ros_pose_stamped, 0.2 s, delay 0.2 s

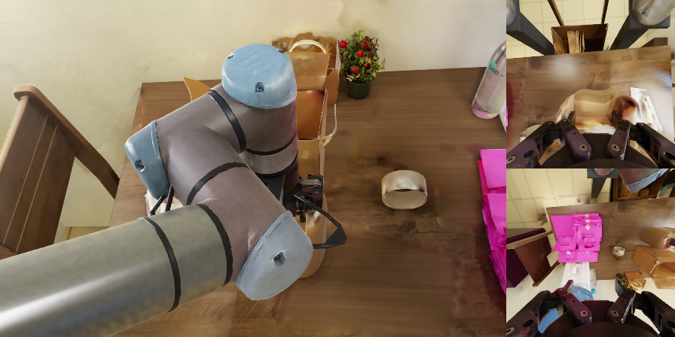R 378 -373 431, 48 1 -88, 1 100 2, 87. L 372 67 168, 3 0 -100, 4 100 0, 76. Camera 4 9 814, 57 13 -81, 8 -99 -10
right_pose: {position: {x: 0.3783, y: -0.3730, z: 0.4307}, orientation: {x: 0.009, y: 0.969, z: 0.006, w: 0.247}}
right_gripper: {position: 0.0871}
left_pose: {position: {x: 0.3718, y: 0.0673, z: 0.1683}, orientation: {x: 0.019, y: 1.000, z: -0.001, w: 0.015}}
left_gripper: {position: 0.0762}

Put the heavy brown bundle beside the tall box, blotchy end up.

right_gripper: {position: 0.0872}
left_pose: {position: {x: 0.3703, y: 0.0690, z: 0.1596}, orientation: {x: 0.019, y: 1.000, z: 0.002, w: 0.016}}
left_gripper: {position: 0.0876}
